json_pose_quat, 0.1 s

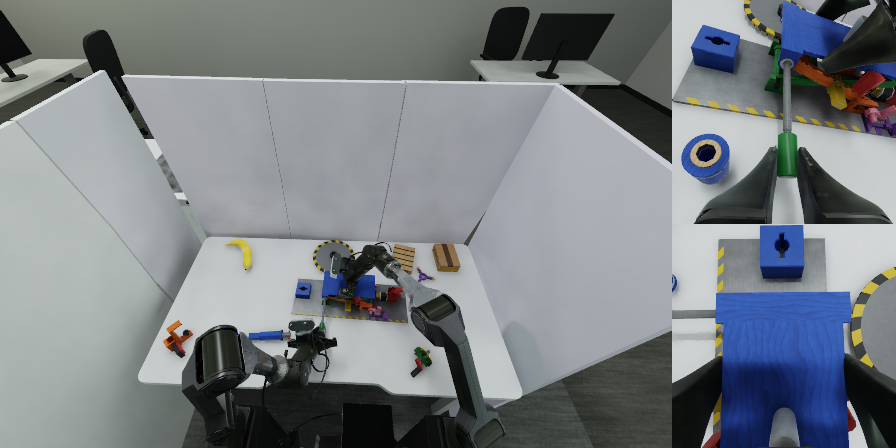R 412 32 85, 2 47 -89, 100 -2 1, 91. L 248 89 73, 76 -21 -62, -2 -96 29, 16. Camera -95 19 944, 68 4 -73, 5 -100 0
{"right": {"position": [0.412, 0.032, 0.085], "rotation": [0.165, -0.694, -0.679, -0.174], "gripper": 0.091}, "left": {"position": [0.248, 0.089, 0.073], "rotation": [0.139, 0.898, 0.053, 0.413], "gripper": 0.016}}

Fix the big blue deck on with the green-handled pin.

{"right": {"gripper": 0.079}, "left": {"position": [0.257, 0.089, 0.074], "rotation": [0.135, 0.897, 0.050, 0.418], "gripper": 0.000}}
